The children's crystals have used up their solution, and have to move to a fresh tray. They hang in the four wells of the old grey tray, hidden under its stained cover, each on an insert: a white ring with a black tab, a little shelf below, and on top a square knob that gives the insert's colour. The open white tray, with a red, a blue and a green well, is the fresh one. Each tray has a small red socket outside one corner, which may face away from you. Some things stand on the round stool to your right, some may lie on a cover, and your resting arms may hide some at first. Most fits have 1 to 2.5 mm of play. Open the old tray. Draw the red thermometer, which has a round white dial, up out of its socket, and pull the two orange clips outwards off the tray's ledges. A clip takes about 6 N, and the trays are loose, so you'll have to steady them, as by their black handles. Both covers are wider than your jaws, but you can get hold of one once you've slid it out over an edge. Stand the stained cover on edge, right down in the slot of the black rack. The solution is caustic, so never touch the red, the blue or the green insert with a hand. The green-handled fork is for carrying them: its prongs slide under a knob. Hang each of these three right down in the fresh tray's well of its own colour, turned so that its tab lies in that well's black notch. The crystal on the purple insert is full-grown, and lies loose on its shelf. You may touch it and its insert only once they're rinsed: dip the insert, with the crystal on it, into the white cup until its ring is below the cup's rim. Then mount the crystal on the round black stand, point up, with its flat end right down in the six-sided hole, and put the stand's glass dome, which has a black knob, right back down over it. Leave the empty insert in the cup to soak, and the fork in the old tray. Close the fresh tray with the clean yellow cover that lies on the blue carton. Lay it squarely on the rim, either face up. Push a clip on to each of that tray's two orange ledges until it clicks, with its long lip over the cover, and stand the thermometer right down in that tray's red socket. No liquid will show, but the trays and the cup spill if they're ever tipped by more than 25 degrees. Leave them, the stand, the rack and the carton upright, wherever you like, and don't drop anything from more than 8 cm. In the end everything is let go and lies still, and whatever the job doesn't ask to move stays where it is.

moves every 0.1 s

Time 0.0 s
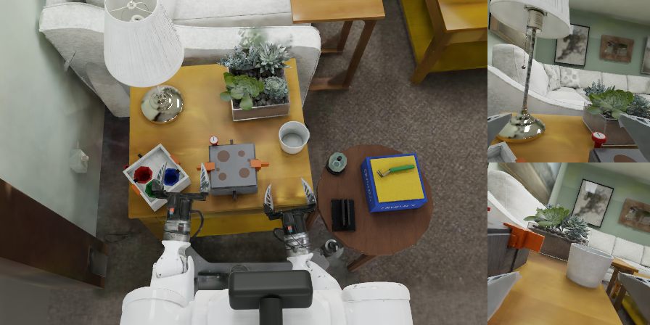C569 R524841361485491598595471512108e553776256 L446813367507488599599489492108e447776229

R509500502495502502500 L506503507494504503491
R519501503490505504500 L512507514489508506491
R526499500488506505500 L514504517488510507485
R526501498487506505500 L515504518487510507489
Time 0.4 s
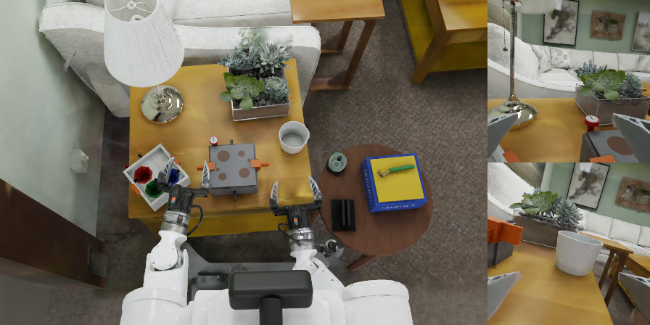C569 R531842364492505600597477509108e560775247 L450818372517506598598494483093e442775229

R526499500488506505493 L515501519488510507484
R526499501487505505493 L515501519489510506489
R527499501487506505493 L515502519488510507485
R528498502487506505500 L515502520488510507490
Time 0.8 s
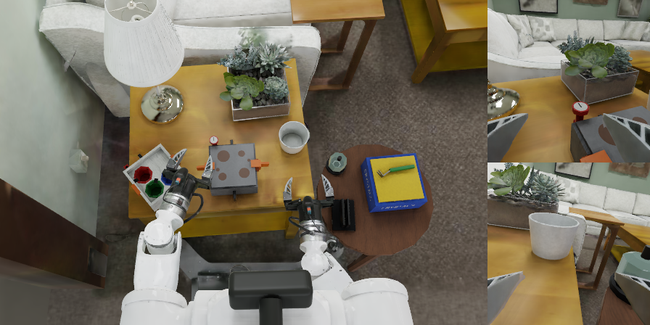C569 R540842365500521598599485504100e568772239 L455821378528524593596497472075e436775234

R526500502487506505495 L516500521489510507485
R526497503487506505500 L515502521489510507489
R525498503487506505495 L515501521488510507484
R526496505488506505500 L514502521488510507489
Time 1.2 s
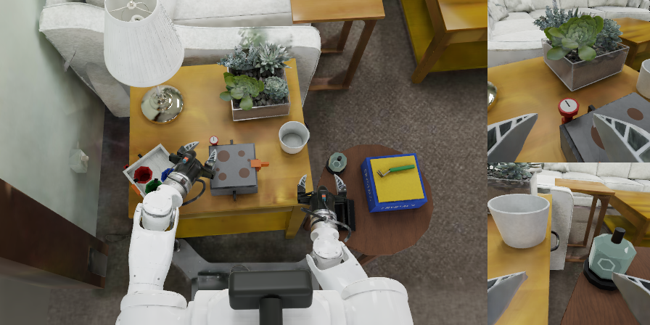C569 R552843366507543590600493496094e573770236 L462824385538547580590499457053e430776247

R515497503493503503500 L509498515494506504494
R513496503494503503500 L503496508
R514502501491504504500
R517497505493504503500
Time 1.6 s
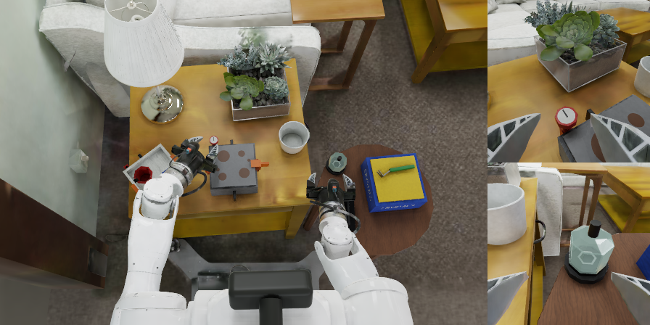C569 R558843366509553584600496491093e575769237 L463823388540550577589500454050e428775252

R508496504497502502500
R507497504497501502494
R507500502496502502494
R509497504497502501500
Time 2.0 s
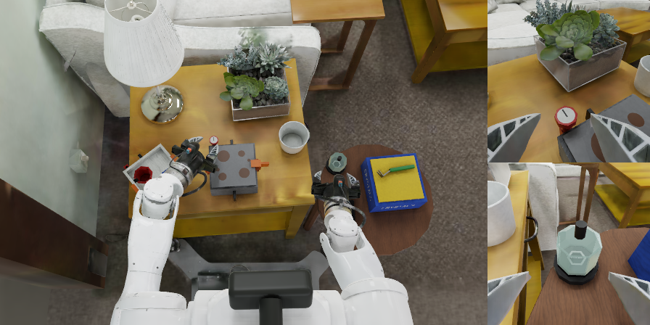C569 R562843367510559580599498488088e576769238 L463823388540550577589500454050e428775252

R506498503497501501500
R506498503497501501500
R506498503498502501500
R506497503498502501500
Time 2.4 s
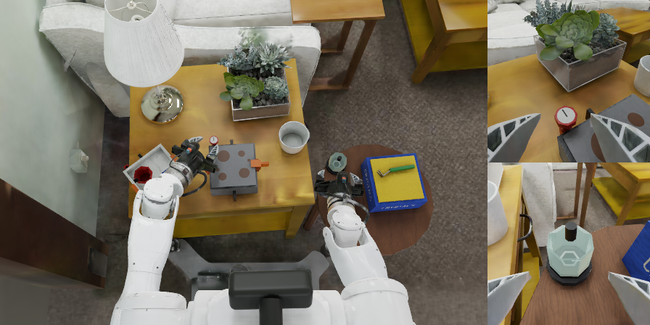C569 R565843368511563577599499486088e577769239 L463823388540550577589500454050e428775253

R505498502497501501500
R503498502
R501498502
hold
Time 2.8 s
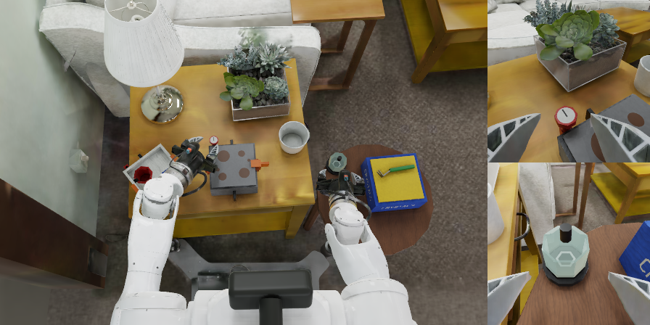C569 R566843368511564576599500486088e577769241 L463823388540550577589500454050e428775253

hold
R500506508 L501510503
R500513516 L503519506
R500514520 L505519508
R500511519 L506513509
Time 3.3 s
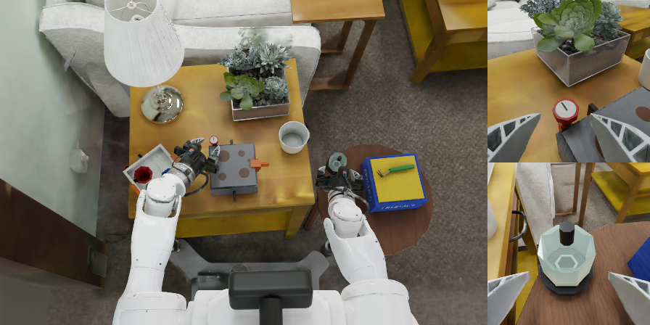C569 R566848373511565575599500485088e575771245 L464830390540550577589500454050e430775256

R500507514 L504507508
R500506510 L504505508
R500505508 L504504508
R500505507 L505503508
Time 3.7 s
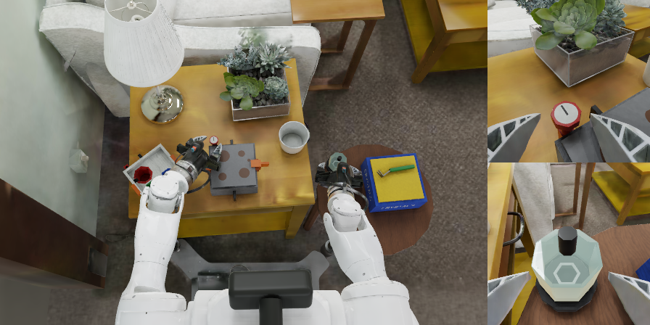C569 R566850377511565576599500485088e574772250 L466832393540550577589500454050e431775259

R499503505 L504502506
R499503504 L502500503
R499503505
R500504505
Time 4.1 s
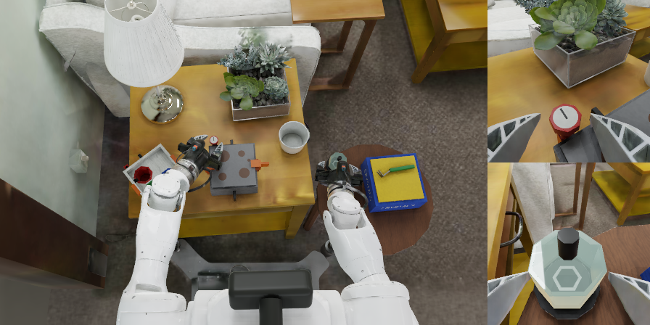C569 R567852379511565576599500485088e573772252 L466833394540550577589500454050e432776260

R499503505
R499503505
R499502503
hold
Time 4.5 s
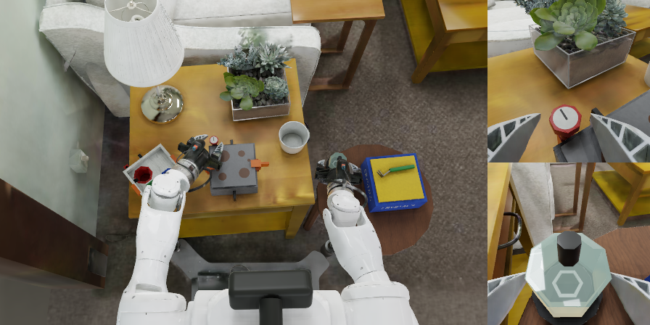C569 R567852380511564576599500485088e573772253 L466833394540550577589500454050e432776260

R499501500500499500492 L500500500500499500492
R499501500500499500492 L500500500500499500492
R500500500500499500484 L500501499500500500484
R500500501500500500484 L499501499500500500484
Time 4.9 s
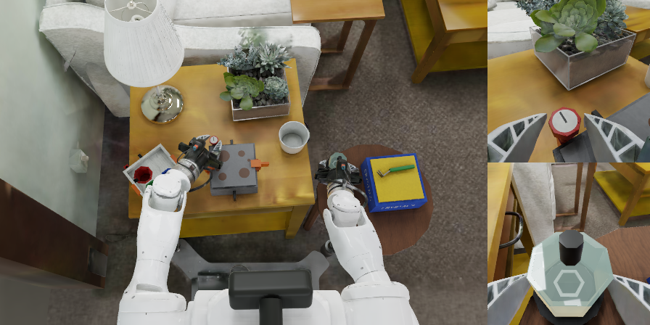C569 R566853380511564576599500486075e573772253 L466832394539550577589500455037e432776260

R500500500500500500484 L499502499500500500484
R500500500500500500484 L499502499499500500484
R500500500500500500484 L499502499499500500484
R500500500500500500492 L499502499499500500492
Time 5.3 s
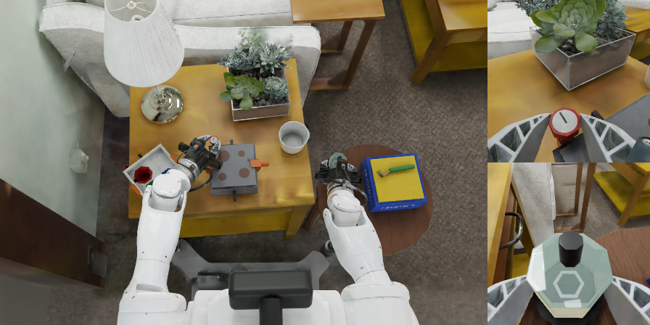C569 R566852380511564576599500486064e573772253 L466832394539550577589500455029e432776260

R500501500500500500492 L499502499500500500492
R500501500500500500492 L499502499500500500492
L499502499
L499502499
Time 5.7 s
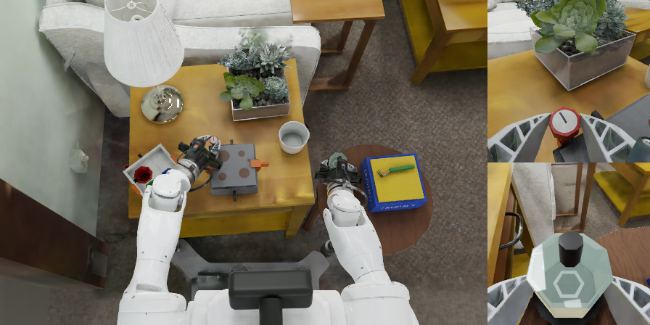C569 R566852380511564576599500486064e573772253 L466832394539549578589500455029e432776260

L499502499
L499502499
L499502499
L499502499
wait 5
R500494499 L499495499
R500488499 L500489499
R497485499501499500490 L500484500
R494485499 L502480502
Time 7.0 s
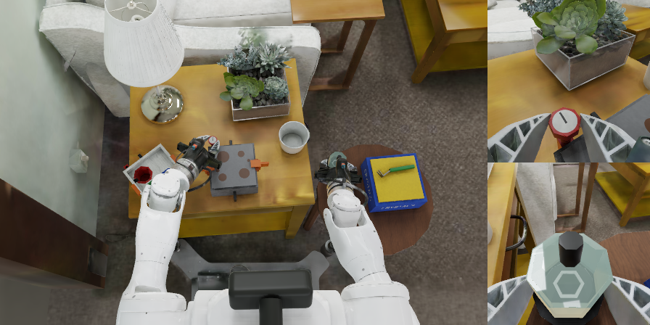C569 R565849380510565576599500487064e574772252 L466830394539551577589500455029e432776259

R483490495501496500490 L502479503
R473493493501494500490 L502478503
R468495490500492500490 L502477503
R467495490500492500490 L502476502
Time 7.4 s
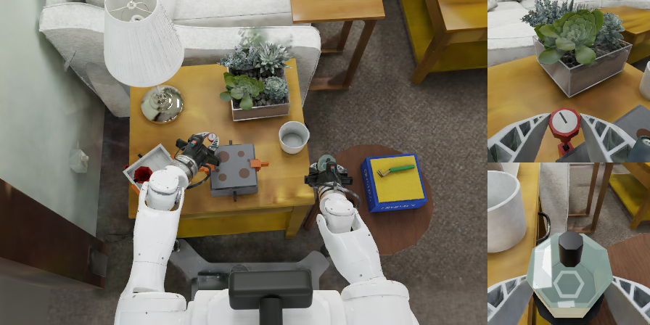C569 R556848377504565576600500494064e574772249 L466824394539551577589500455029e431775258

R466494490501492500490 L489475503501496499490
R465494490501493500490 L476474503502493498490
R470495491500494500490 L465480503502490499490
R476495493500495501490 L463487501502490499490
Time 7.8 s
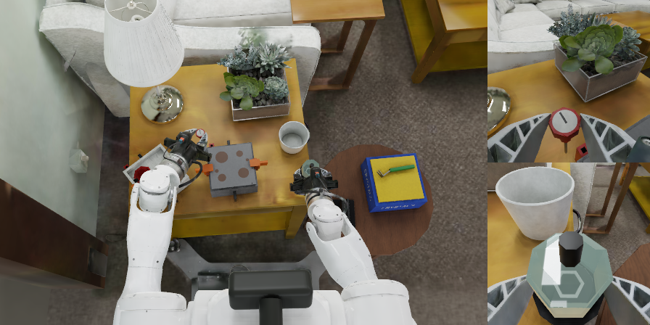C569 R542846372496565576600500505064e574772247 L455817394531550581594499465029e430775255

R479494495501495500490 L465490500502490499490
R485495497501496500490 L477492500501494499490
R489499498 L478492498501494499490
R491502498501498500490 L471491497502492499490
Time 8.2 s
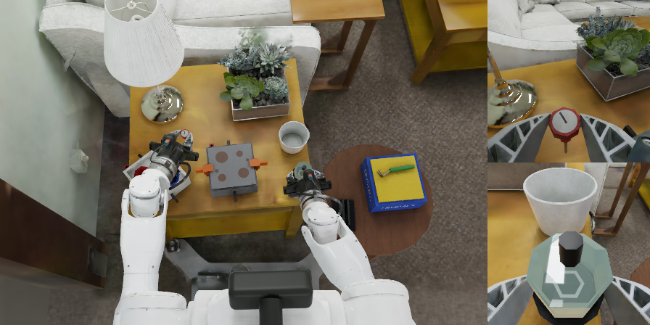C569 R536846370492564576599500510064e574772246 L443816393522550584597498475029e430776251

R489504497 L464492496502490499490
R493502499500498500490 L477493497501494499490
R496503501 L478493496501494500490
R500506502 L472492494501493500490
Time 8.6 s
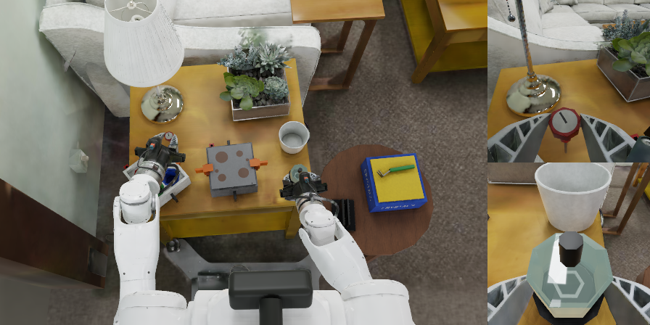C569 R534849369491565576599500512064e573772247 L432815390514549586599498486029e430776248

R500508502 L466493492501491500490
R499505502 L476494495501494500490
R499501503 L478494494501494500490
R499500503 L472493491501493500490
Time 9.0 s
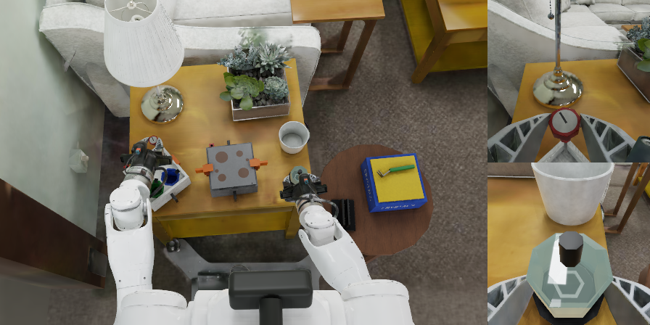C569 R534852369491565575599500512064e572772247 L420814387504550587600498496029e431776244

R499501502 L467493489501492500490
R499500502 L478494493501494500490
R499499502 L478494492501494500490
R499499501 L474494489501493501490
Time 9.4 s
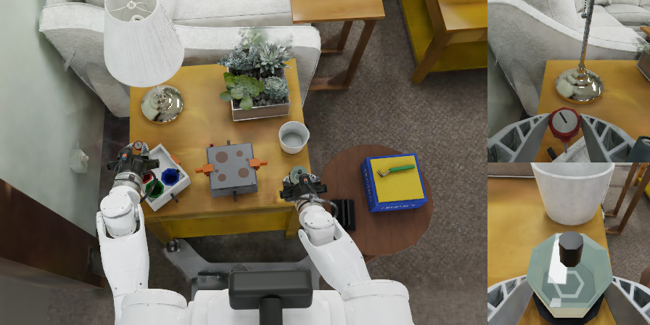C569 R534852369491565576599500512064e572772248 L409814382496550587600499506029e431775241

R499499501 L469494487500492501490
L479494490500495500490
L483495493501496501490
L485498494501496501490
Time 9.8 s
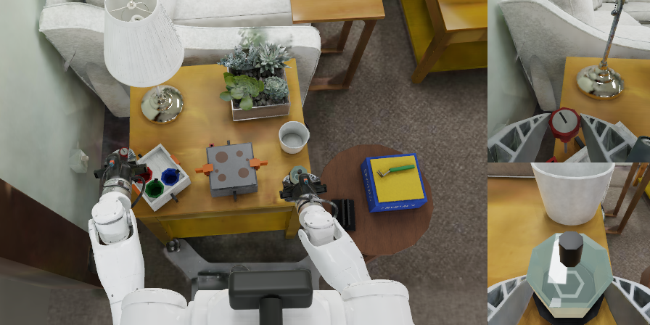C569 R534852369491565576599500512064e572772248 L400814378489551585599500513029e431775238

L487498495501497500490
L490498496501497500490
L493497498
L498499500
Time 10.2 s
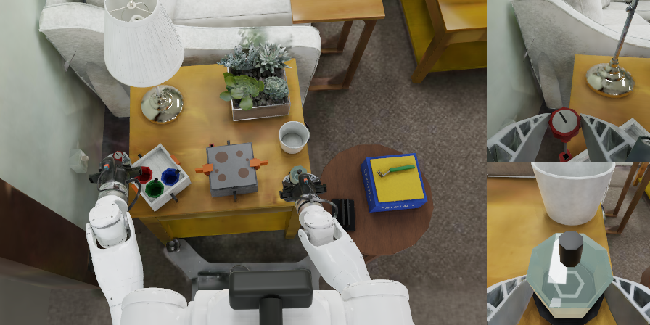C569 R534852369491565576599500512064e572772248 L395815375485551585598500517029e432775237

L500501502
L502502502
L503502503
L503501503
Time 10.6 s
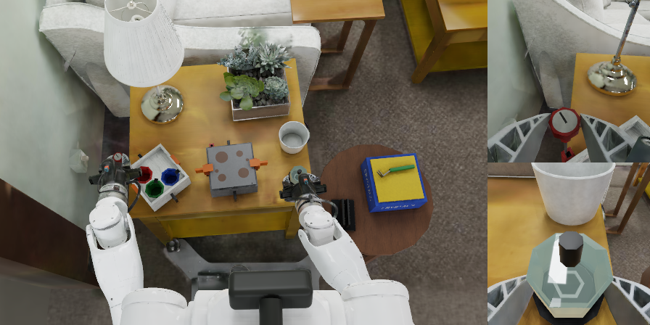C569 R534852369491565576599500512064e572772248 L395817375485551585598500518029e432775237

L503501503
L503500504
L503498504
L503495504
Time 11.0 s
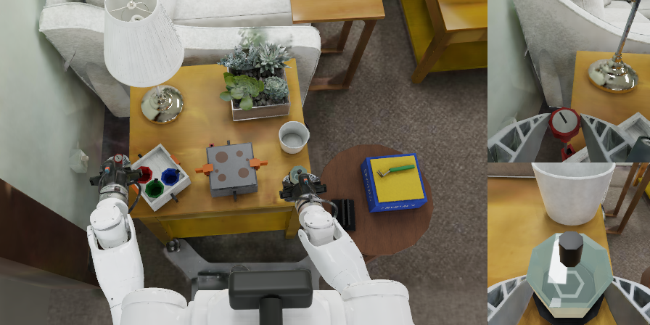C569 R534852369491564576599500512064e572772248 L395819375485551584598500518029e432775237

L503495504
L503495504
L503495504
L503495504
L503495504
L502495503
L502496502
L501497501
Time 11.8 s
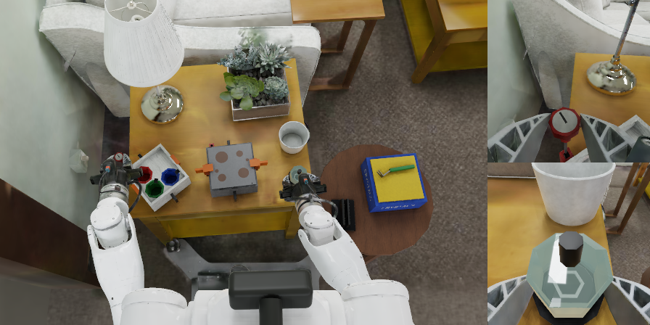C569 R534852369491564576599500512064e572772248 L395818375485551585598500517029e432775237

L501498501
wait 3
L500501500
L500503499
L500503499
L500503499
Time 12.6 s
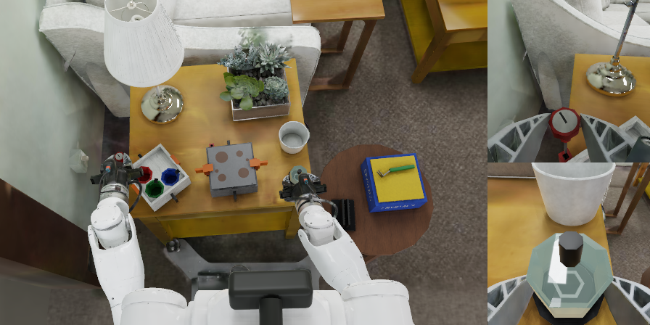C569 R534852369491564576599500512064e572772248 L395818375485550585599500517029e432775237

L500502499
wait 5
L500503499
L500504499
L500506499
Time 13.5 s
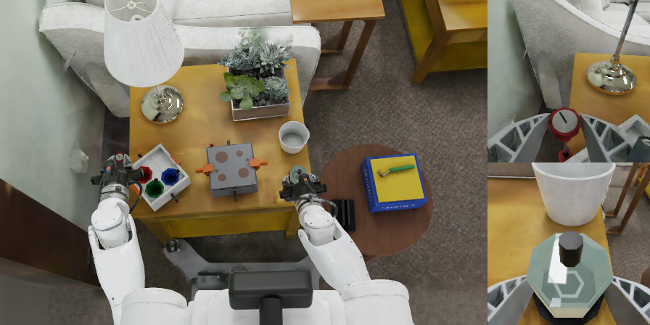C569 R534852369491564576599500512064e572772248 L395819375485550585599500517029e432775237

L500505499
L500507499
L500507500
L500507500
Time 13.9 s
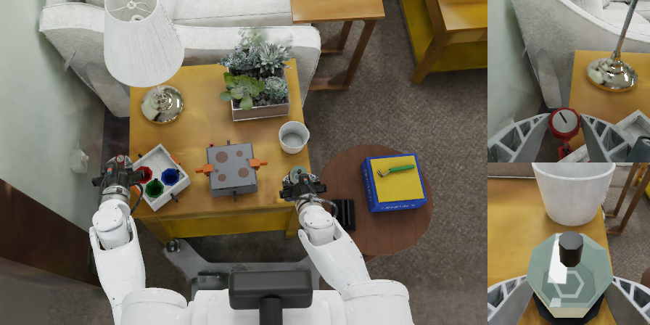C569 R534852369491564576599500512064e572772248 L396822375485550585599500517029e433775237

L500506501
L500506501
L499505501
L499505501
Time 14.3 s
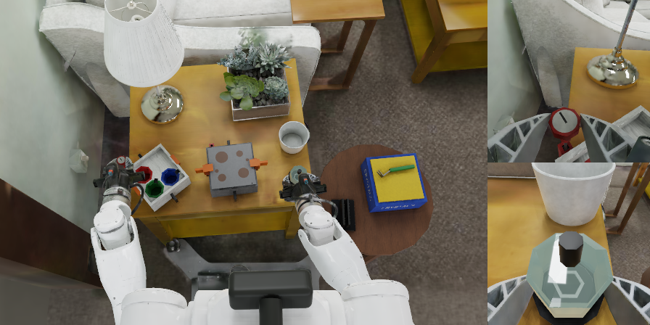C569 R534852369491564576599500512064e572772248 L396824375485550585599500517029e433775237

L500506501
L500505501
L500505501
L500506501
